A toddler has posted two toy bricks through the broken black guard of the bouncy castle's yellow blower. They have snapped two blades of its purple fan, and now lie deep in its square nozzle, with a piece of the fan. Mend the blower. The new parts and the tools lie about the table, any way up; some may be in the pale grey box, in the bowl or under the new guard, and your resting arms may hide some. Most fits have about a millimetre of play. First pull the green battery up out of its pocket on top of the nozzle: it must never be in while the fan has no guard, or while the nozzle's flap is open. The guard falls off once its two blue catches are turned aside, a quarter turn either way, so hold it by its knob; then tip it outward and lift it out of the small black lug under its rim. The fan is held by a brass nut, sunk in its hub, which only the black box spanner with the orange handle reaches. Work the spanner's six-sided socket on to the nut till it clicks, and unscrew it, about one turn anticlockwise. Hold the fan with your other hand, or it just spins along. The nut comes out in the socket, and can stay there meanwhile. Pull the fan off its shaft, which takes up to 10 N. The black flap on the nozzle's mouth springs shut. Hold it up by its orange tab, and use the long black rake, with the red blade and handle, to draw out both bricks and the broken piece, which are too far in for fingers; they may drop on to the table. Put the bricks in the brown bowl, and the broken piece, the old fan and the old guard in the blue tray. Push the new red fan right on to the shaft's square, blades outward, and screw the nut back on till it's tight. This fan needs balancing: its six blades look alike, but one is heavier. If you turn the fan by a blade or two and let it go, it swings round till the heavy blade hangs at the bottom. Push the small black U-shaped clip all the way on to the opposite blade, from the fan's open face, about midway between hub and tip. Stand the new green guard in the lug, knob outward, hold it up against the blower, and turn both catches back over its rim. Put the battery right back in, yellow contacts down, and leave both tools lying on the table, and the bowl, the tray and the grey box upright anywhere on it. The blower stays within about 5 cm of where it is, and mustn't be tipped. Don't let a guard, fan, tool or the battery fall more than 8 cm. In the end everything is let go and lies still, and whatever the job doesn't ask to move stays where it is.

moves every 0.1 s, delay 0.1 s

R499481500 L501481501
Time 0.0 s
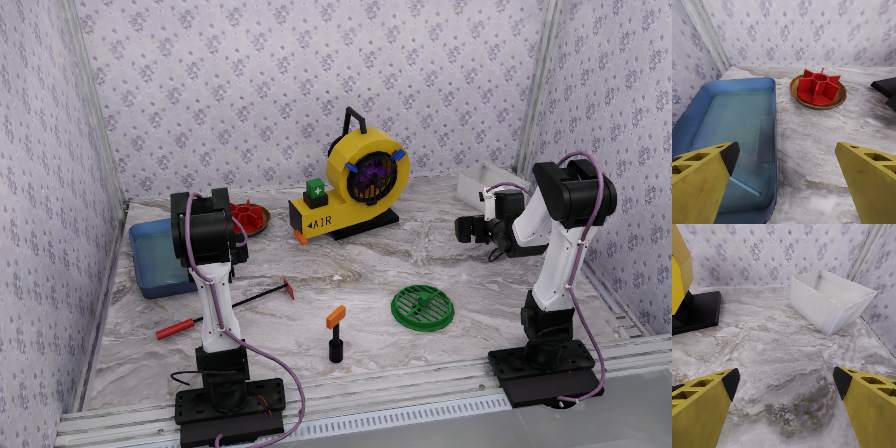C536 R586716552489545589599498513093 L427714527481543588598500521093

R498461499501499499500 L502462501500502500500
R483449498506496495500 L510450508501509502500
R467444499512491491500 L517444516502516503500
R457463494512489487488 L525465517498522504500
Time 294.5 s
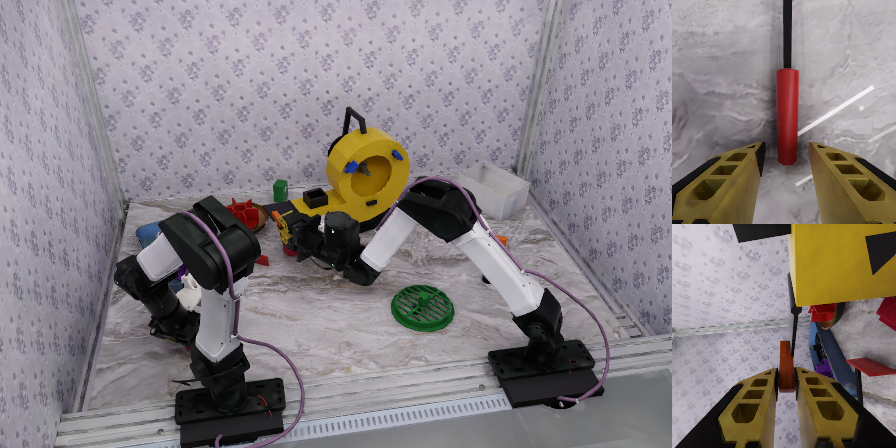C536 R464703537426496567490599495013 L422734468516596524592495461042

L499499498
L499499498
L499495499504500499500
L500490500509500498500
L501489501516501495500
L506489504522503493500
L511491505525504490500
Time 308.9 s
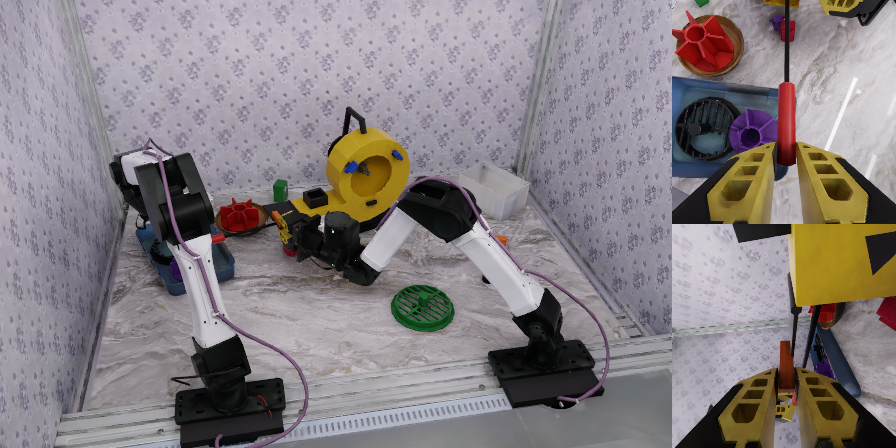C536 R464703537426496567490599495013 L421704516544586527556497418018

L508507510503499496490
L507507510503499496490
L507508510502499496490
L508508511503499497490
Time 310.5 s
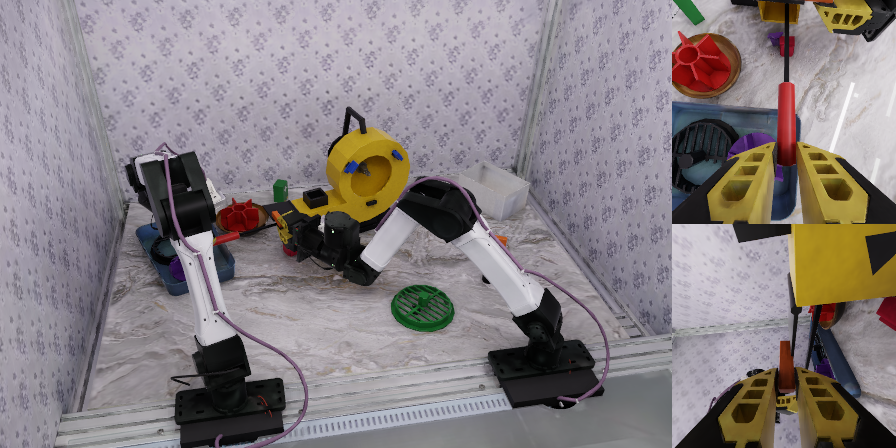C536 R464703537426496567490599495013 L428709522549583527553496415018

L507501514504500497490
L508500514504500498490
L508500515504500498490
L508499514504500498490
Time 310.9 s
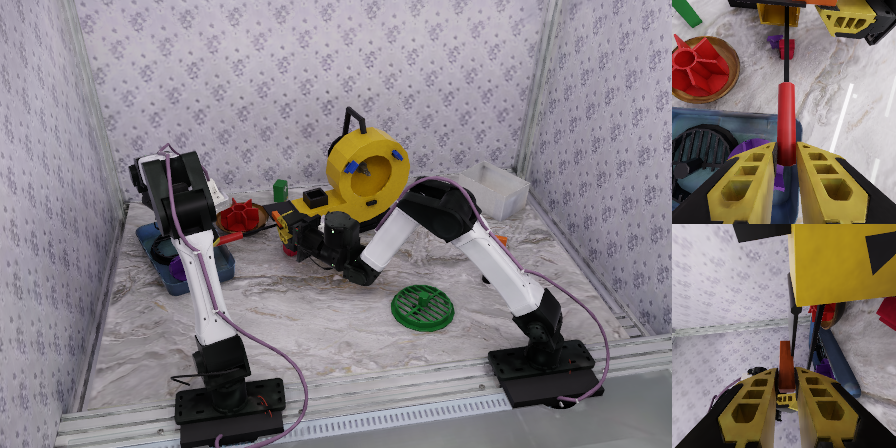C536 R464703537426496567490599495013 L429710524550583526552496415018

L508499515504500497490
L508500515504500497490
L508499514504500497490
L508499515504500497490
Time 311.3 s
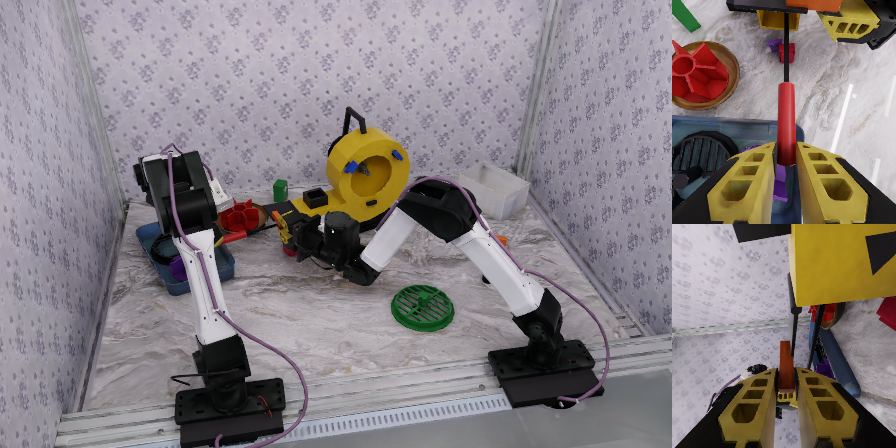C536 R464703537426496567490599495013 L431710526551582526551495414018

L508499515504500497490
L508499515504500497490
L508500514505499497490
L508500515505500497490
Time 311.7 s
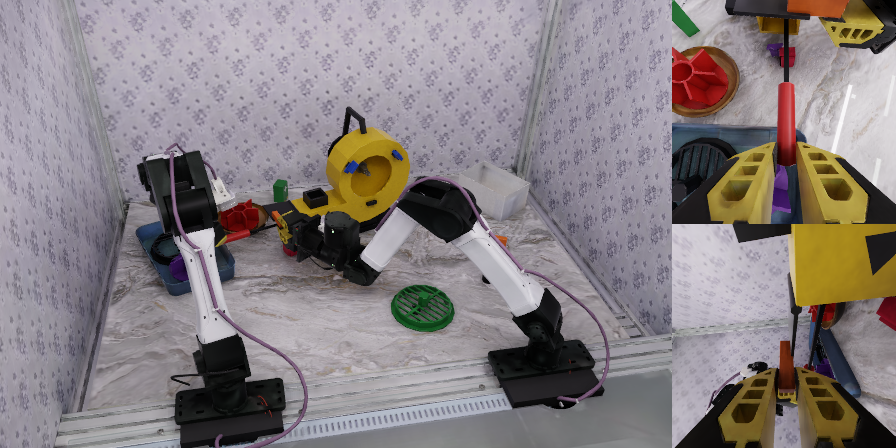C536 R464703537426496567490599495013 L433711528552581525549495413018

L508500514505500497490
L507502514504499497490
L508501515504500496490
L508501515505500496490
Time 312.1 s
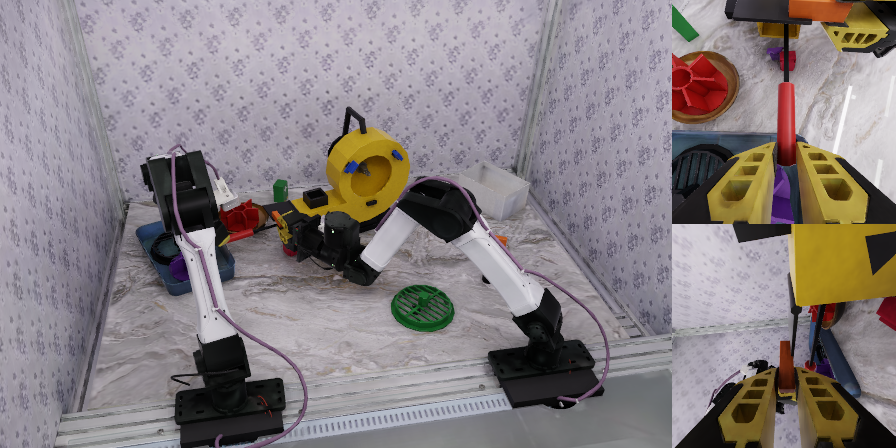C536 R464703537426496567490599495013 L435712529553581525549495413018

L508501516505500496490
L507500515505500496490
L507500515505500497490
L508500516505500497490
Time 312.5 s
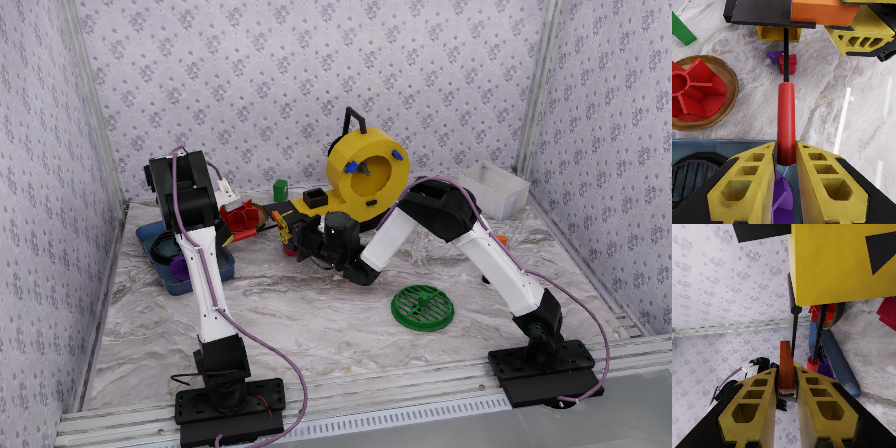C536 R464703537426496567490599495013 L436714531555579525547495412018

L508501516506500496490
L507500516506500496490
L507501515505500496490
L507501516505500496490
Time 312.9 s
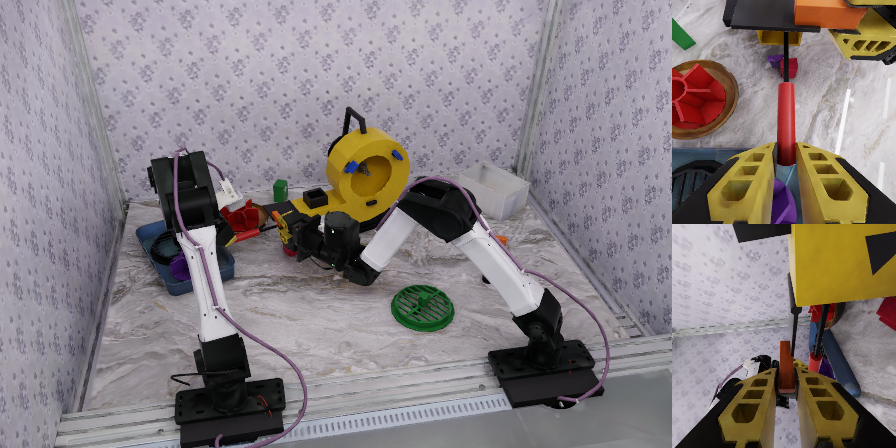C536 R464703537426496567490599495013 L438715533557578525546494412018

L507500516506500496490
L508500516506500496490
L508500515506500496490
L508500515506499496490
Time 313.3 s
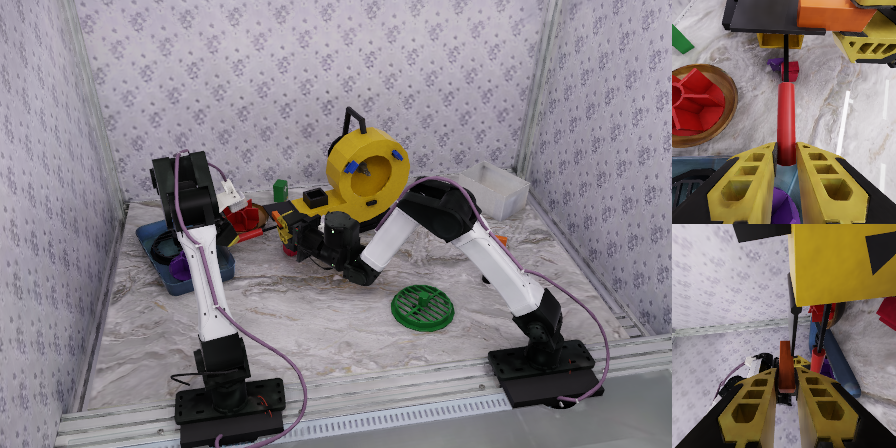C536 R464703537426496567490599495013 L439716535559577525545495411018

L509500515505499496490
L510500514505499496490
L509501513505499496490
L509502513505498495490
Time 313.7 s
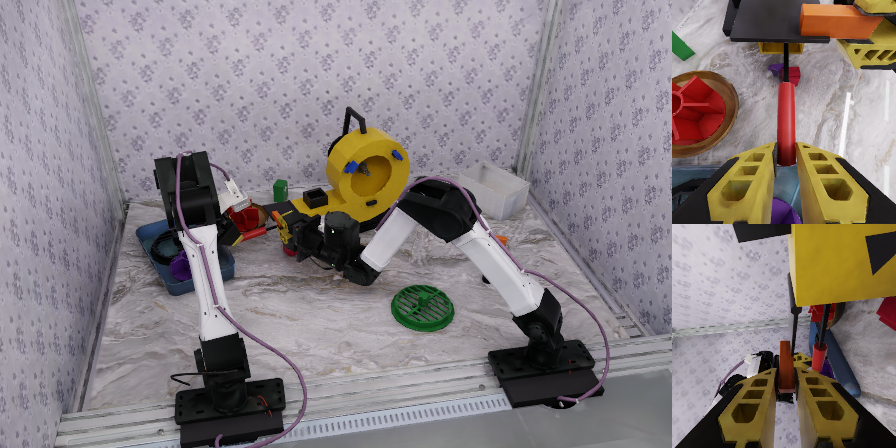C536 R464703537426496567490599495013 L441716536560576526544496410018

L510503512504498495490
L510504511504498495490
L511506509503498495490
L511507508503498494490
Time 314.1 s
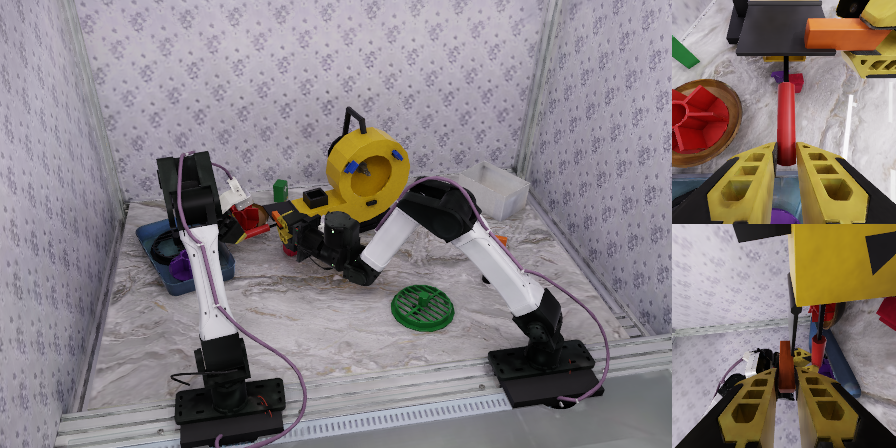C536 R464703537426496567490599495013 L443716539561574528544498410018

L510507507502498494490
L511508507502498494490
L512508507502498494490
L512507506502498494490
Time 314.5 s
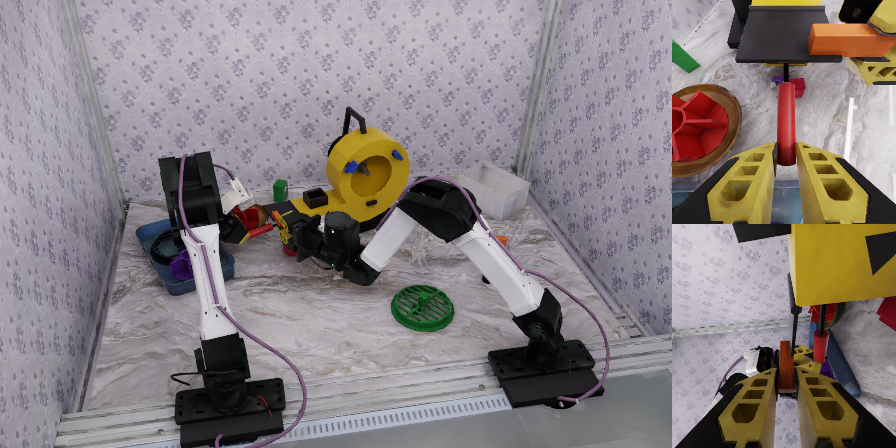C536 R464703537426496567490599495013 L445717540563572529544498410018

L512507507502498494490
L511507507503498494490
L510507507503498495490
L508506505502498495490
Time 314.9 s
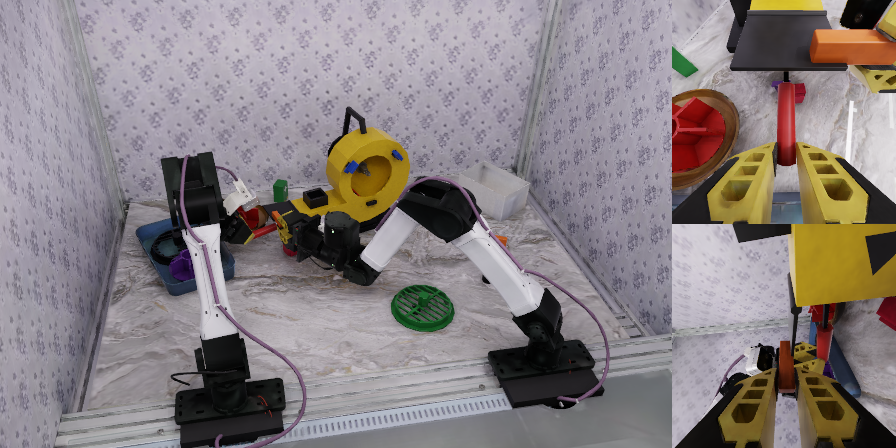C536 R464703537426496567490599495013 L448719541565570530544497410018

L506504505502499496490
L505504504502499496490
L505503503502499496490
L504503503502499497490
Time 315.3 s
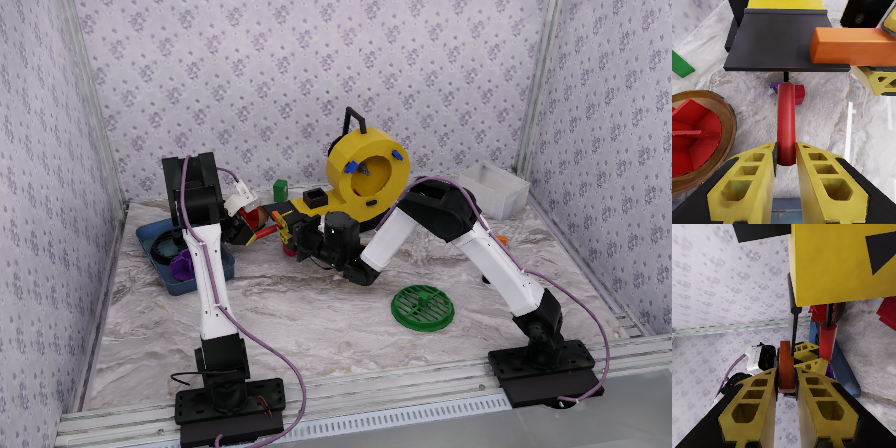C536 R464703537426496567490599495013 L448719541565570530544496410018

L504503503502499497490
L504503503502499497490
L504503503502499497490
L504503503502499497490
L504503503502499497490
L504502503501499497490
L503501502
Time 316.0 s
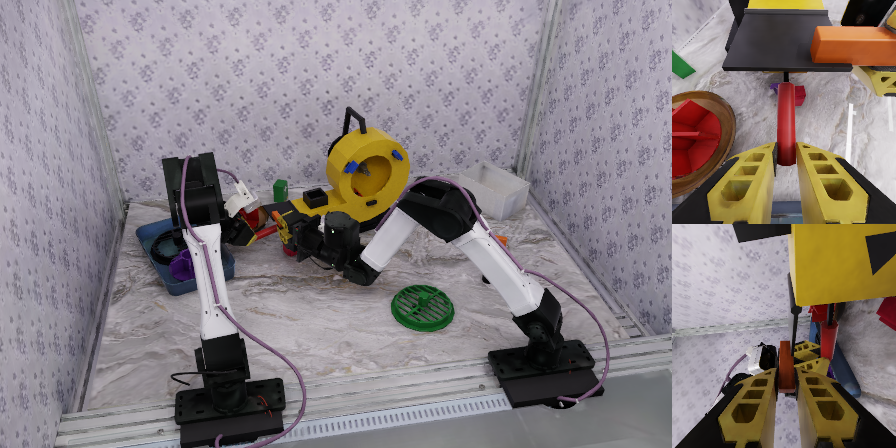C536 R464703537426496567490599495013 L449720541566568531545497411018

L502500502
hold
hold
hold
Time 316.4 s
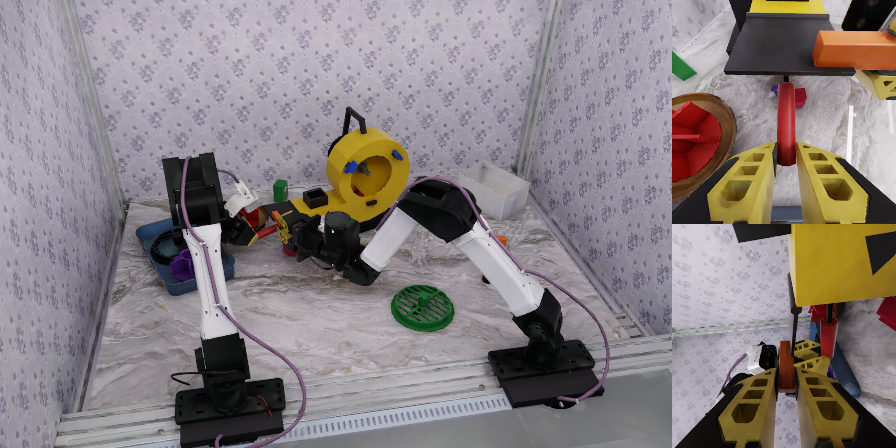C536 R464703537426496567490599495013 L449719542567568531545497411018

hold
L503502501500499499490
L506502502501500498490
L506502502
L506501504501500498490
L506501505
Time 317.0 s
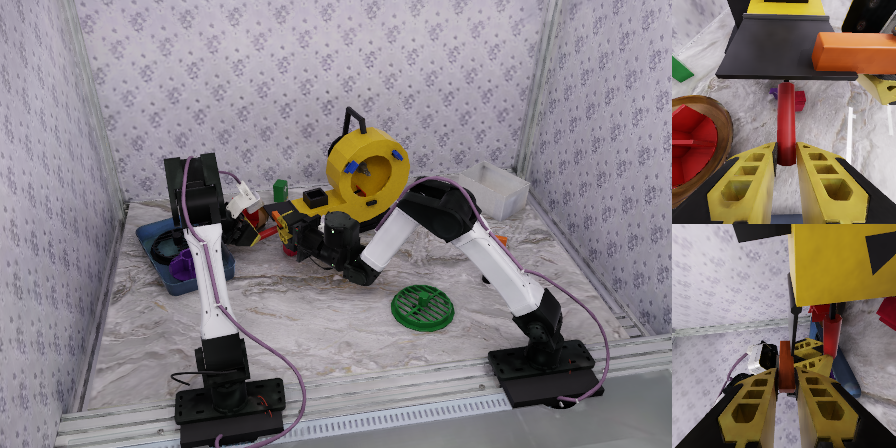C536 R464703537426496567490599495013 L451720542568566531545496411018

L506501504501499498490
L507501504
L507500504
L505499505
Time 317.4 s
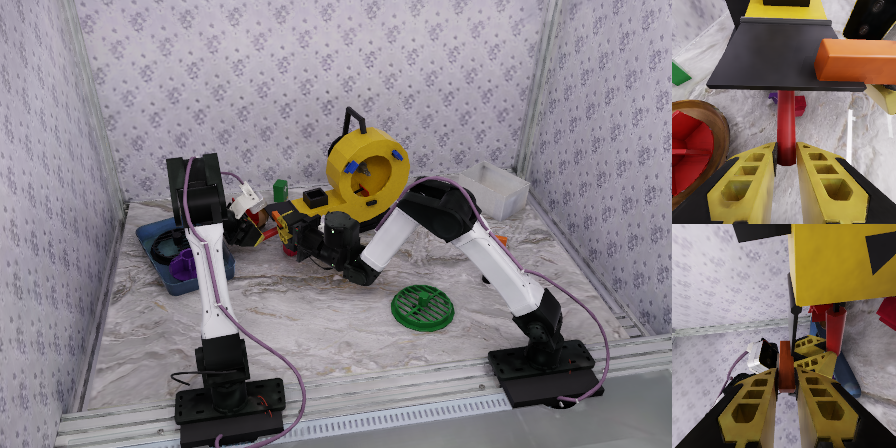C536 R464703537426496567490599495013 L453721543569565532545496411018

L505499505
L506499505
L505500504501500499490
L506500504
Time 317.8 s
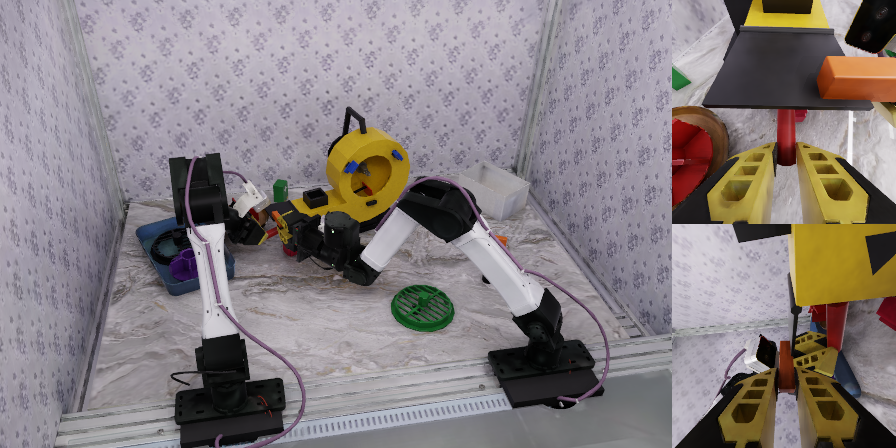C536 R464703537426496567490599495013 L456720544569565532545496411018

L506500504
L505500504
L506500505
L506500505
